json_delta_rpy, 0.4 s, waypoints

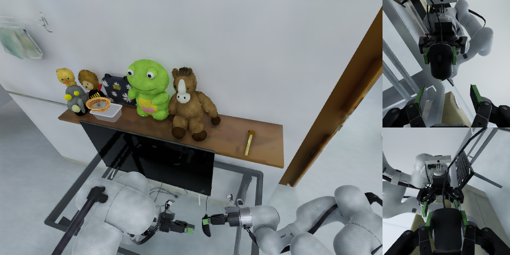R 262 -15 141, 4 99 -13, 46 -14 -88, 52. L 228 45 134, -24 -97 -2, -45 9 89, 80. Camera -76 39 1141, 70 -2 -71, -6 -100 -3

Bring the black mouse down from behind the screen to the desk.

{"right": {"position": {"x": -1.6, "y": 2.9, "z": 16.4}, "rotation": {"roll": 3.0, "pitch": 0.4, "yaw": -0.8}, "grip": 0.13}, "left": {"position": {"x": 4.9, "y": -2.3, "z": 1.1}, "rotation": {"roll": -1.2, "pitch": -0.6, "yaw": 1.1}}}
